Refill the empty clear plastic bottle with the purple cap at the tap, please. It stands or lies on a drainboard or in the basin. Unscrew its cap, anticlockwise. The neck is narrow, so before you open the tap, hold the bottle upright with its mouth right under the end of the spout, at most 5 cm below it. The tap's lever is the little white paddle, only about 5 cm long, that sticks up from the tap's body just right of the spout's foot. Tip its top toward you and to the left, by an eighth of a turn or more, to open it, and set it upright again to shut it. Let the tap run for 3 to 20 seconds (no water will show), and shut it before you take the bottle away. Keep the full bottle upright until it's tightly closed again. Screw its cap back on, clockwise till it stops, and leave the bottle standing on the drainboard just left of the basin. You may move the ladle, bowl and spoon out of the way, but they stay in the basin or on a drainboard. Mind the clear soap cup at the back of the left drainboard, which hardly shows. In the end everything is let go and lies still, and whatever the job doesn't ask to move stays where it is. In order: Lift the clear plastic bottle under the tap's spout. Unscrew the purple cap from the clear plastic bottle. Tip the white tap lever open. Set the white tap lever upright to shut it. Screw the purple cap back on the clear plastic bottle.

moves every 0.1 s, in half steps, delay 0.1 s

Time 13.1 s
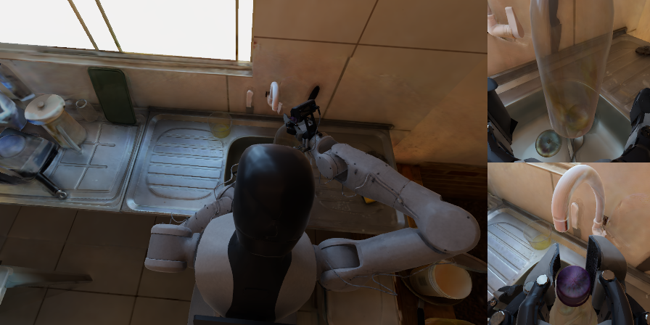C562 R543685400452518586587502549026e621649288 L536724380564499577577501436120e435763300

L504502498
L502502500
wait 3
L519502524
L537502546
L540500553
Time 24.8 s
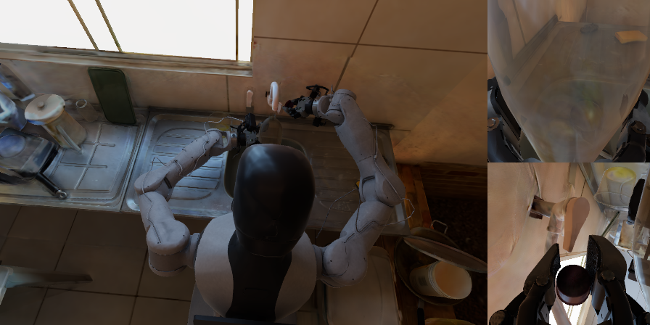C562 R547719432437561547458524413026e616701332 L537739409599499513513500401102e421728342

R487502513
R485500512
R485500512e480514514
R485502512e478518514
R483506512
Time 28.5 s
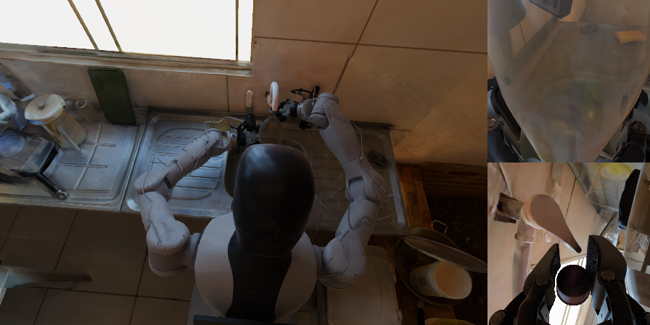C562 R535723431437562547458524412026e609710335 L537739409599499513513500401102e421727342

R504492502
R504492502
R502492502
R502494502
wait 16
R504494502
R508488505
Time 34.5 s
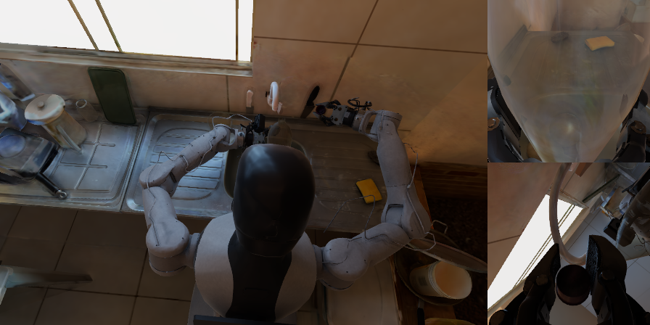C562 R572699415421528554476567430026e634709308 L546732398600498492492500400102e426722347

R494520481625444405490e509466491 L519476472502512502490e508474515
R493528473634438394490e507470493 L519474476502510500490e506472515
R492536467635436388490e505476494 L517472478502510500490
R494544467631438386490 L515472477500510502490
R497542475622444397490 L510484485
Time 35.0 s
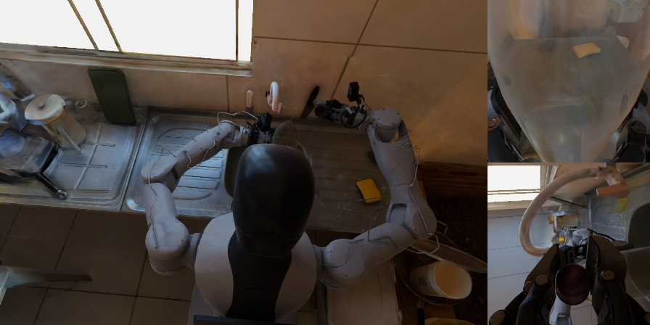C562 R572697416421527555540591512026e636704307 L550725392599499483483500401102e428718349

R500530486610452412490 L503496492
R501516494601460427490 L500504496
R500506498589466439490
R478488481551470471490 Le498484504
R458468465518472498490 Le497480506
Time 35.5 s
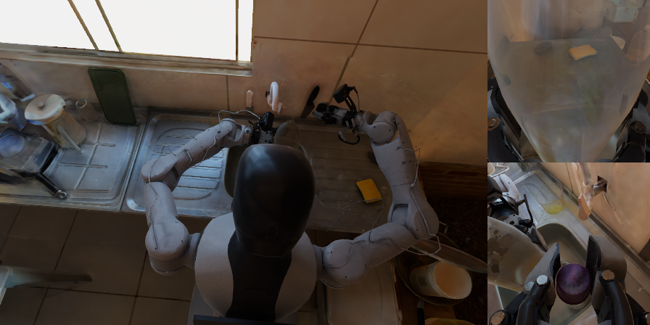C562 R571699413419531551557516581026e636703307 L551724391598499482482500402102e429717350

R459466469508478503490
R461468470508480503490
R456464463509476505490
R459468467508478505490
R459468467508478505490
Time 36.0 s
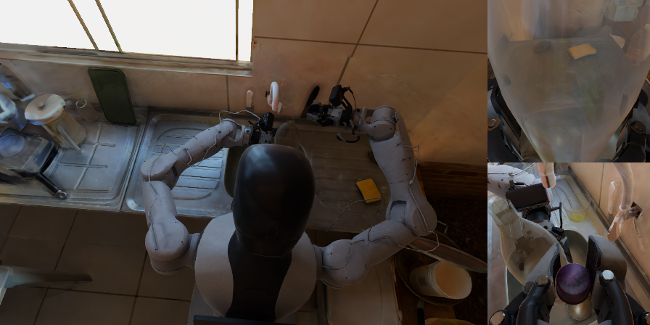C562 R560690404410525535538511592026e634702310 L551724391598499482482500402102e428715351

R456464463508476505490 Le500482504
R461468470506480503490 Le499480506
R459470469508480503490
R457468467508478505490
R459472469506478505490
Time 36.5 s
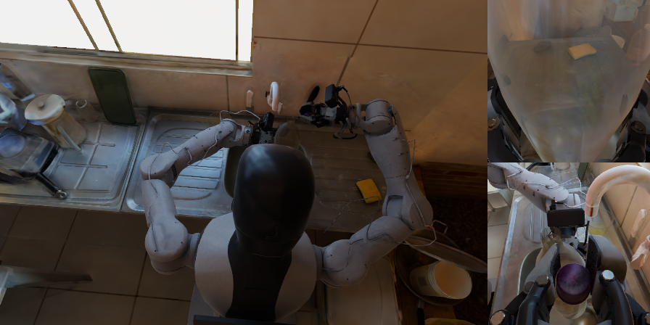C562 R550681395404520518519506598026e631701315 L551724391598500482482500402102e428713351

R477484485504488502490e486510521
R478494496502492500490e481516524
R472498499500490502490
R468500496500488502490 Le500482504
R476502497500490502490 Le500480504
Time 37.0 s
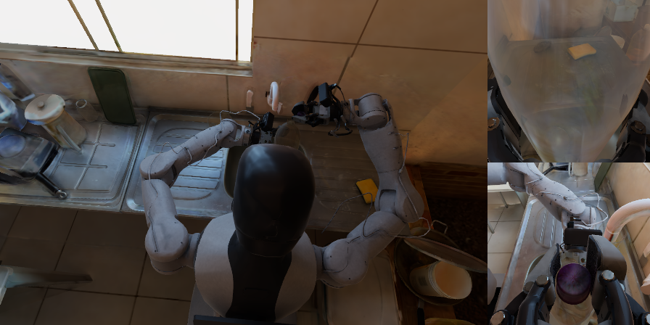C562 R543678393402518508509503600026e627702320 L551724391598499482482500402102e428712351

R480502500500492500490
R484502500
R484500498500496500490e482518518
R486502498500494500490e482522518
R484500498500494504490
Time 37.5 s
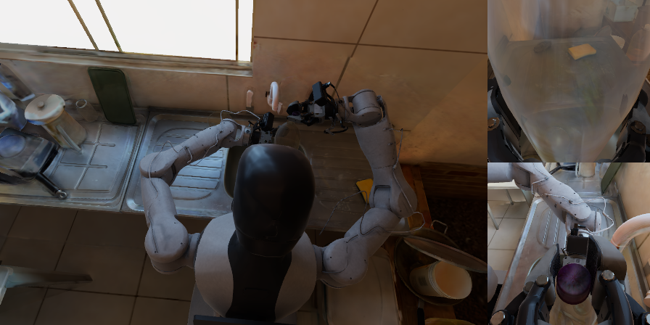C562 R539678393402519503504502600026e624703324 L551724391598499482482500402102e428710352

R488500499500496502490
R492502499 Le502486504
R496502500 Le502486504
hold
hold
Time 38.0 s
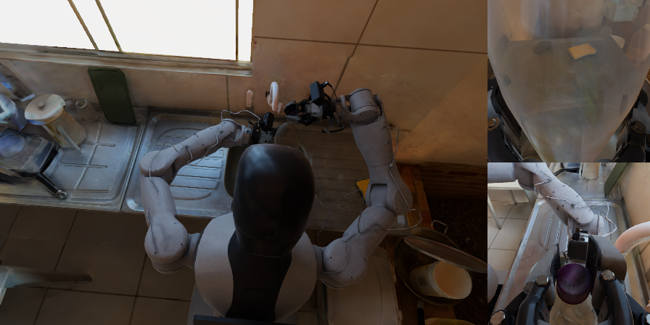C562 R538678393402518502502502600026e622704326 L551724391598500482482500402102e428708352

hold
hold
hold
hold
hold
hold
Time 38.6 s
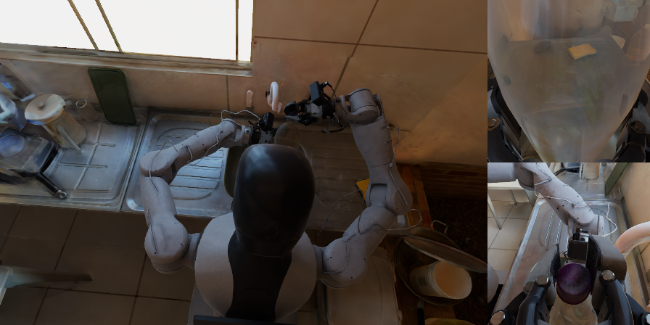C562 R538678392402518502502502600026e622704326 L551724391598499482482500402102e428708352

R498506498
R498510498
R500514498
R502512500
R504514500e496520504
R504516502e494522503
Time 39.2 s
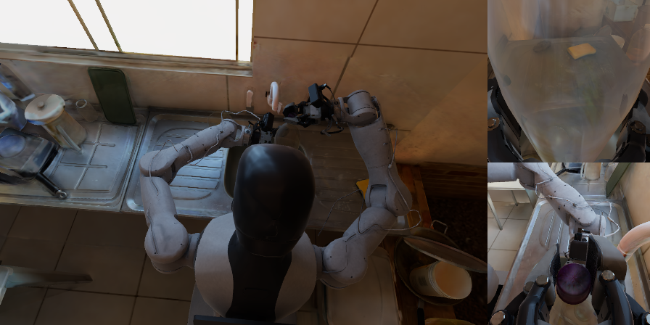C562 R537680392402518501502502600026e622706325 L551725391598500482482500402102e428708352

R502516502
R502514500
R502514500
R502512500
R502512502
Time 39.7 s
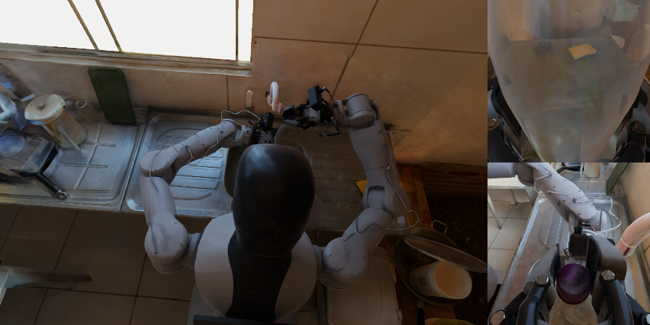C562 R537683392401517501502502600026e622709325 L550724391598500482482500402101e428708352

R502510502e494514503
R502510502e494512503
R502508502
R502510502
R502510502
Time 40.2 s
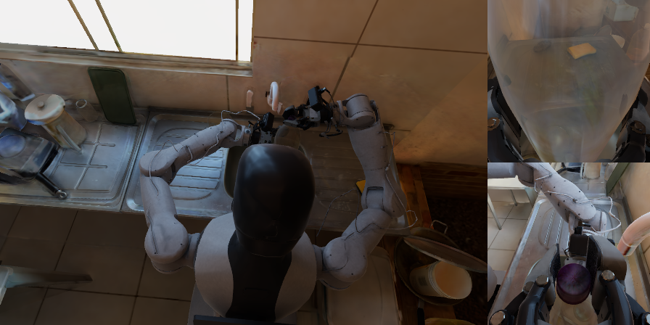C562 R537683392401517501501502600026e623711324 L550725391598500482482500402101e426708351

R502508502
R502508502
R502508502
R501508508498516498490 L502498502500484498490
R503510512498534498490 L501498506500468498490
R501510506500538498490 L498500498500464500490
R503512506500536498490 L498498496500464500490
R503510506500536498490 L499496494500466500490
R505510507500538498490 L499496494500466500490
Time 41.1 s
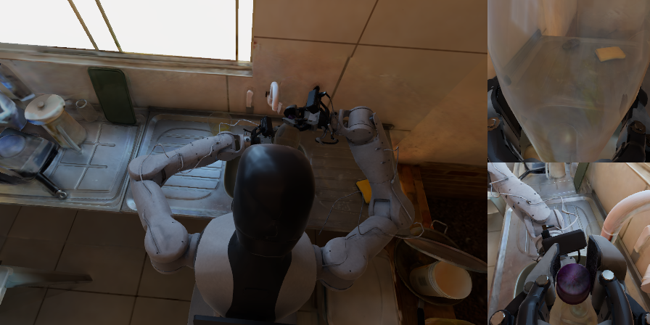C562 R538684396407517534535503594026e629714316 L550725394599500516516501401101e419710348

R506508505500538498490 L499498492500466500490e482528484
R506508505500538498490 L499498492500466500490e492532485
R506506505500538498490 L501498492500466498490
R506504503500538500490 L501500494500466500490
R506504503500536500490 L501500494500466500490
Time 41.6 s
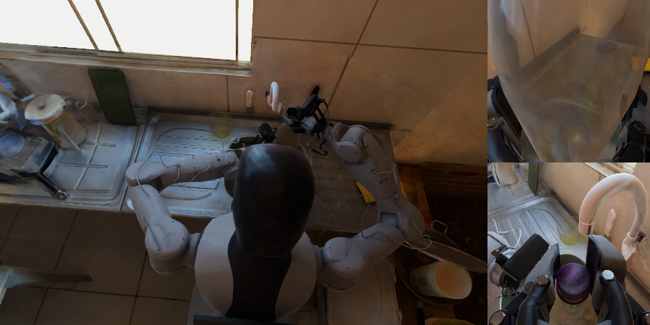C562 R540685398426517565566502575026e633714309 L549724395588499548548500412101e418715346

R506504503500536498490 L501500494500464500490
R506506503498534498490 L501500494500466500490
R502504498498532498490 L501500494500470500490
R500504498498526498490 L500500496502476500490e536530504
R498504496498520498490 L500500498502478500490e534530502
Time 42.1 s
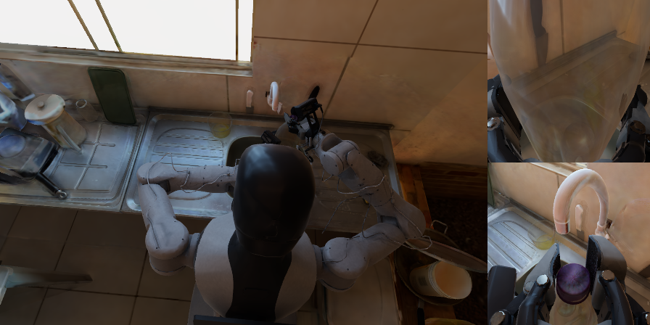C562 R543685400450517585586502550026e633713310 L548724395570499572572501430101e425720347

R498504498498514500490 L502502496500484500490
R496504498498510500490 L502500496500488500490
R496504496
R494502495 Le504510496
R496504496 Le500510496
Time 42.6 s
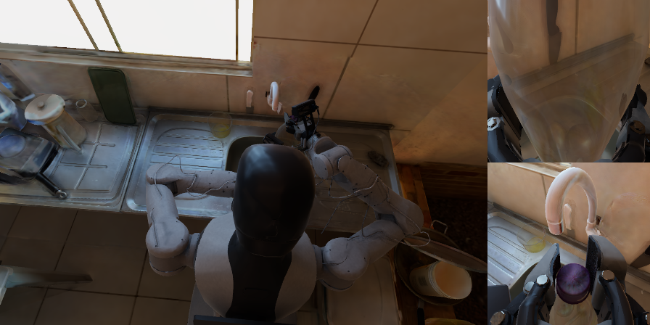C562 R544685400458518589591502542026e632712313 L548724395562499578578500438100e430723348

R496504498
R496504498
R496504498
R496504498
R496504498
R496502496500500500540
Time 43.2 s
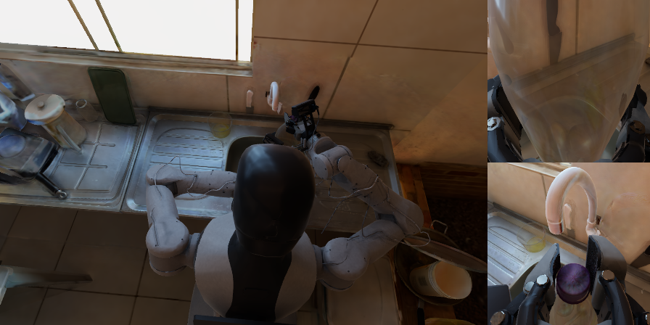C562 R544685400458518589591502542026e632711313 L548724395562499578578500438100e430724347

R496502496500500500540
R504482482500498500537
R517458474500500500518 L498504502e499520490
R522434468504502500505 Le500526486
R520426468 L498504502
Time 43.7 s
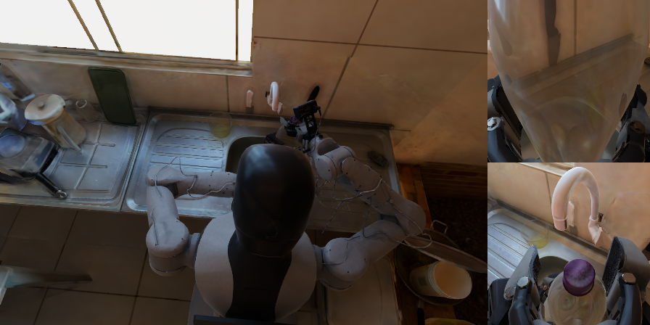C562 R545680395457520588590502543069e632709312 L549724394563499578578501437100e428726346

R517436476
R514446483 L470498501500514500490
R513454489 L440498499500528500490e401514447
R509462493 L437500509500518500490e415512448
R504476496 L437502507500518500490
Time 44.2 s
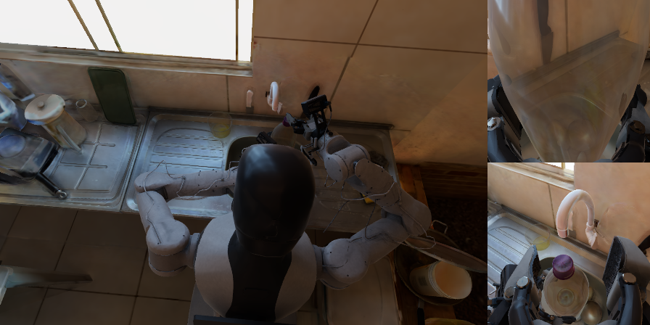C562 R547669391457519588590502543069e633705312 L541724394573499569569500427100e417726340

R504490498 L434498499502528502490
R504492500 L439500507502518502490
R504494500 L441500508502516502490
R504494500 L433504503502522502490
R504494500 L424506512502518504490
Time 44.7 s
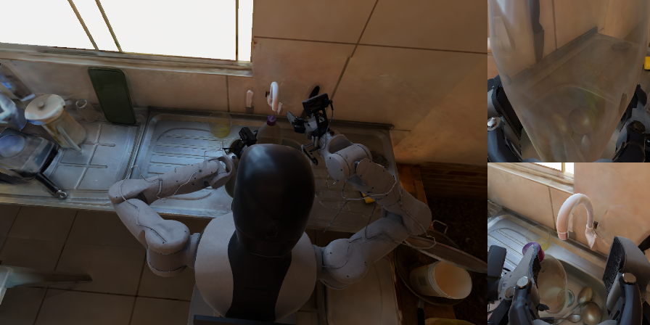C562 R547668391457519588590502543069e633704312 L527722393586497550550499414100e401721329

R504494500 L426508514502514504490e457482455
R502496500 L424506514504512504490e463486456
L420508515502508504490
L451510511502504504490
L453512511501502506490
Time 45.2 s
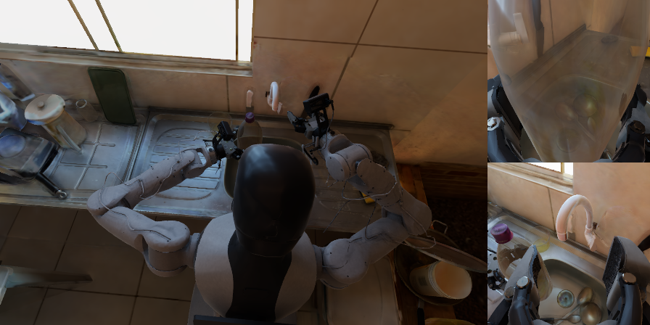C562 R547668391458518589590502543069e633704312 L511722396591497541541499409100e391714320

L439512507501506506490
L422510515501504506490
L451512511
L451512509
L439512505502504504490
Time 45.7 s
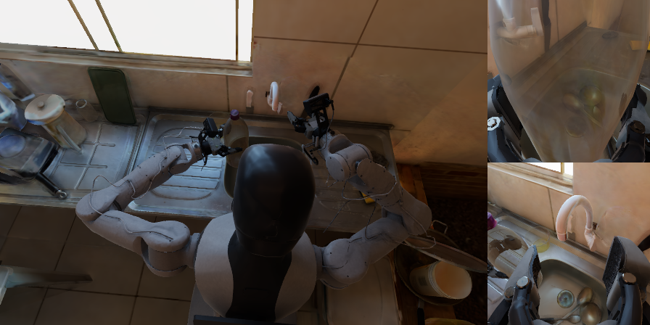C562 R548668391458518589590502543069e633704312 L498722397593497538538499407100e387710314

L422514514501504506490
L453516511501502506490
L453514509501502506490e494502485
L439514505501506506490
L420514513501504506490
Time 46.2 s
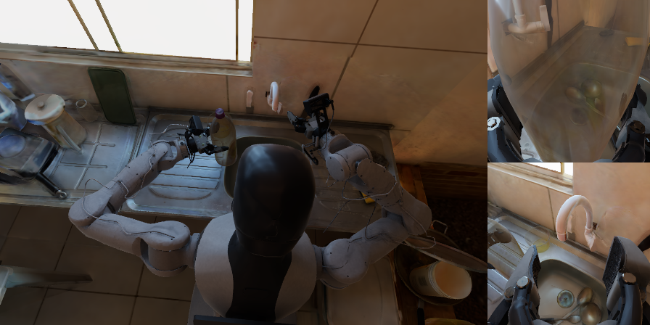C562 R548668391458518589590502543069e633704312 L483721399594496534534499406100e384707310

L451516509499502506490
L453516509499502508490
L441514506499506506490
L430514512501502506490
L451516509501502508490
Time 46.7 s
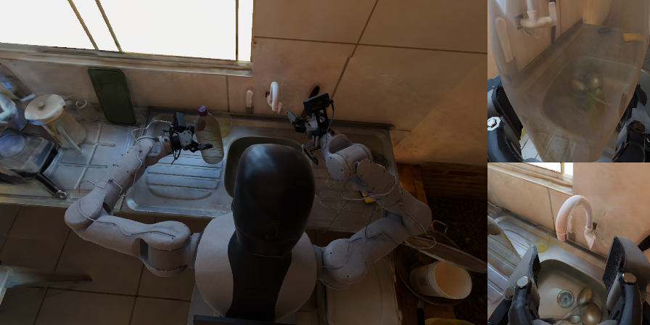C562 R548668391458518589590502543069e633704312 L469721401595496531531499405100e383706309

L465528504499502508490
L472534503499502506490
L476538501499502506490
L482534500499502506490
L484530498499502506490
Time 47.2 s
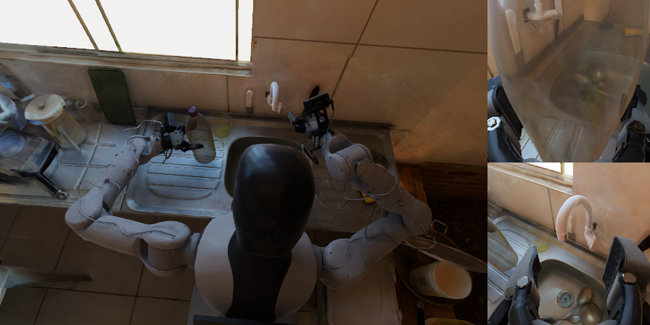C562 R548668391458518589590502543069e633704312 L462725403595496530530500405100e384707309

L488528499499502506490
L490526499499502508490
L490526499499502508490
L490524499499500506490
L490526497
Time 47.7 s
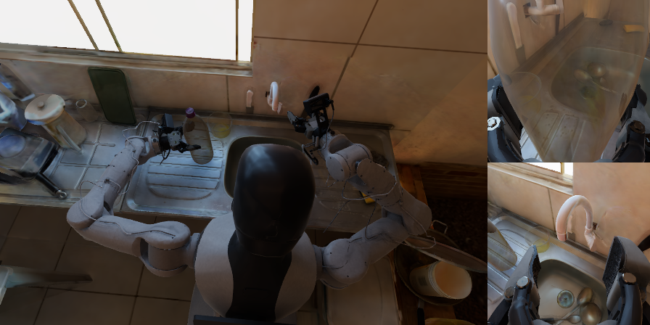C562 R548668391458518589590502543069e633704312 L459727403595496530530500405100e384707309

L492524497499502506490
L494520497499502506490
L498516498499502506490e500492502
L498516496499502508490e500492502
L498518496499502508490
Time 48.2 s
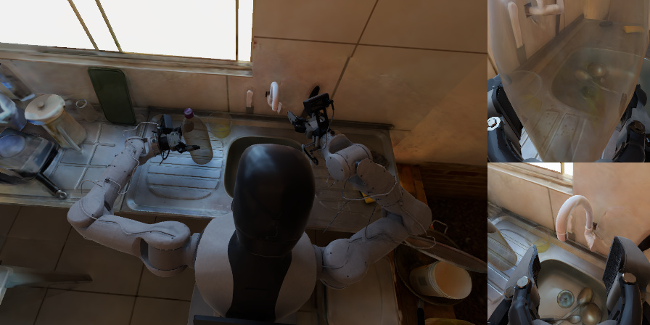C562 R548668391458518589590502543069e633704312 L459728403596496529529500404100e384707309

L498518496499500506490
L500512498
L500506496
L500504498
hold
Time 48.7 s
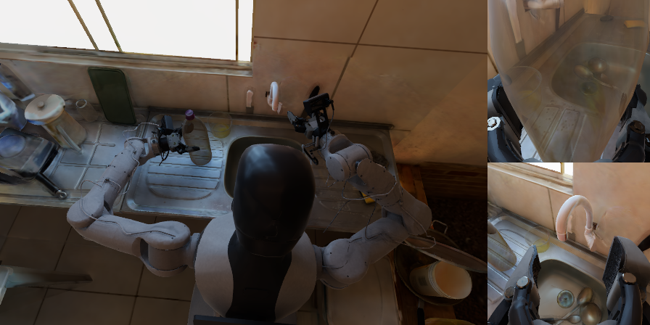C562 R548668391458518589590502543069e633704312 L458730403596498529529501404100e384707309

L500506500
L500510500
L500510500
L500514500
L500500500
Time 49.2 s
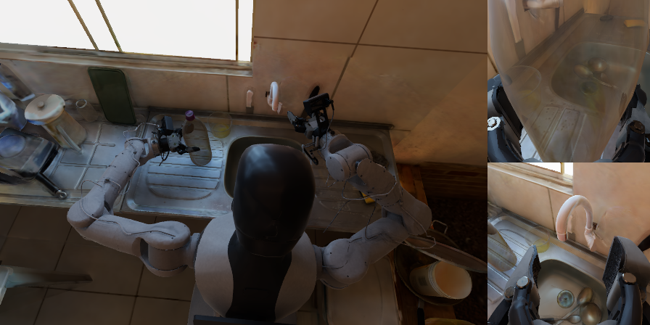C562 R548668391458518589590502543069e633704312 L458730403596497529529501404100e384707309

L500500500500500500490
hold
hold
hold
hold
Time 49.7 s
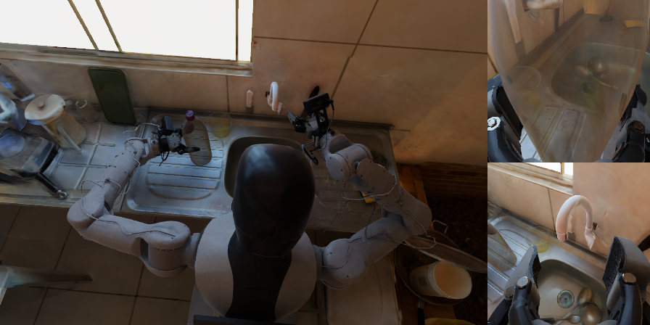C562 R548668391458518589590502543069e633704312 L458730403596498529529501404100e384707309

L500502500500500500520
L500502500500500500520
L500502500500500500518
hold
hold
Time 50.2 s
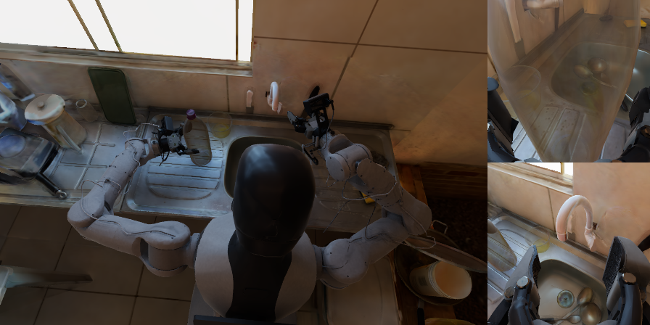C562 R548668391458518589590502543069e633704312 L458731403596498529529501404119e384707309

hold
hold
L473490493500494500500
L447482486500490500500
L439480483500490500500
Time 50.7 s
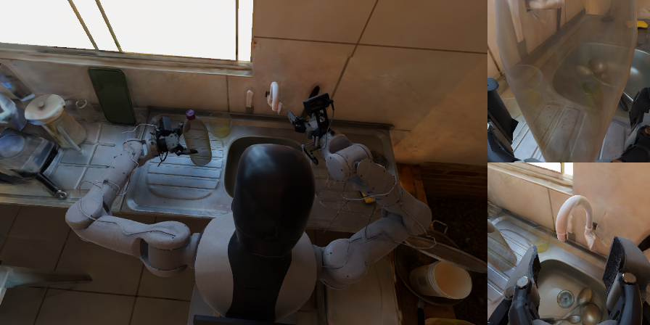C562 R548668391458518589590502543069e633704312 L453729401595497532533501405119e383705307

L465488488
L473492489500496500500
L473490489500494500500
L471492491500494502500
L477494491
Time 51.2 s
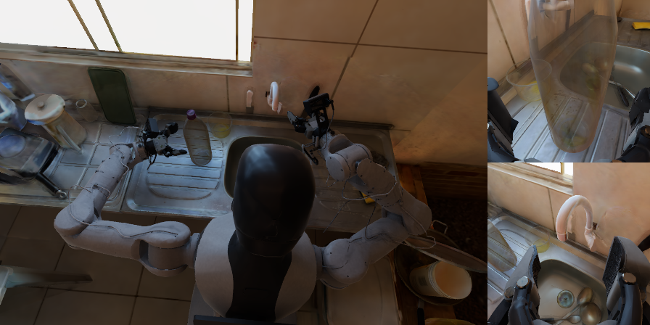C562 R548668391458518589590502543069e633704312 L444726399593497538538501407119e381699301

L483496492498498500500
L485498494
L487498494500496500500
L489498495
L489498493
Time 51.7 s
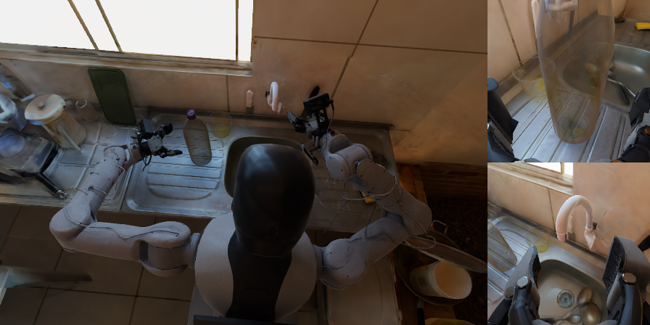C562 R548668391458518589590502543069e633704312 L441724398592497540540501408119e380697299

L491498493
L492500497498498500500
L494502499
hold
hold
